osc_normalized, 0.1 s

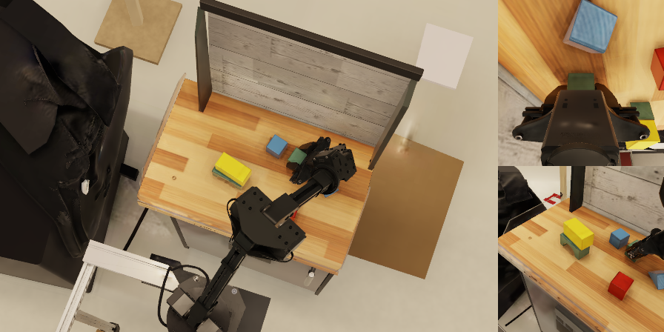R 333 -74 27, 15 47 -87, -96 29 -1, 29. Camera -69 -110 1442, 25 8 -97, 31 -95 0

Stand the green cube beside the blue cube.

[-0.002, 0.001, -0.002, 0.000, 0.000, 0.000, -1.00]
